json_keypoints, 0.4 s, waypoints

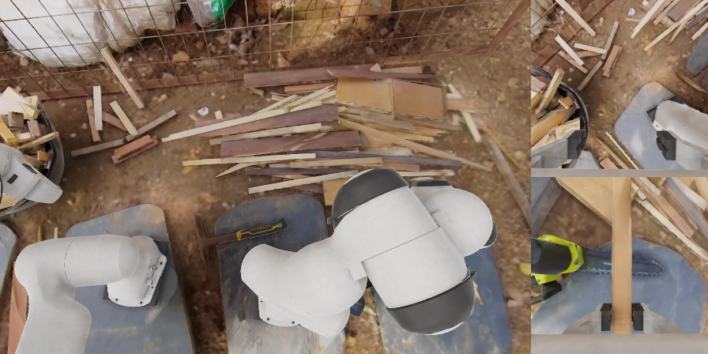R 183 -649 147, 3 -4 -100, 73 -69 5, 21. L 185 418 341, 0 -1 -100, -49 -87 0, 77. Camera 80 -170 1098, 22 3 -97, 12 -99 0
{"right": {"points": [179.0, -643.9, 266.4, 168.0, -635.2, 145.5, 197.7, -663.3, 147.7]}, "left": {"points": [184.2, 418.7, 460.8, 160.7, 375.7, 341.1, 208.5, 460.1, 340.7]}}

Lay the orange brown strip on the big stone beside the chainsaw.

{"right": {"points": [62.2, -767.4, 216.1, 61.1, -758.5, 96.0, 69.3, -776.8, 96.2]}, "left": {"points": [269.7, 274.8, 452.6, 233.5, 242.1, 332.5, 304.9, 309.2, 332.7]}}
